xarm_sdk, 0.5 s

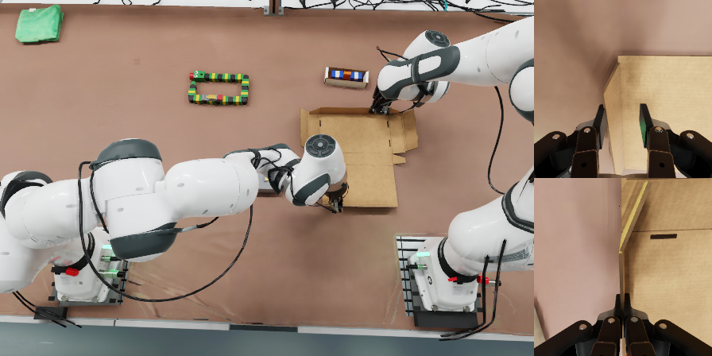R 510 -363 38, -1 21 -98, -100 2 1, 4. L 176 -229 37, -9 -29 -95, 100 -2 -9, 36. Camera -142 -15 1094, 35 1 -94, 2 -100 -1
right.set_servo_cartesian([510.2, -362.6, 38.2, 179.4, 11.9, -91.1])
right.set_gripper_position(37)
left.set_servo_cartesian([175.6, -229.5, 37.4, -174.8, 16.9, 90.2])
left.set_gripper_position(347)

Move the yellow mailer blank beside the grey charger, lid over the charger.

right.set_servo_cartesian([516.1, -363.5, 42.2, 179.9, 12.0, -91.2])
right.set_gripper_position(1)
left.set_servo_cartesian([166.7, -218.5, 25.2, -179.5, 15.2, 89.8])
left.set_gripper_position(344)
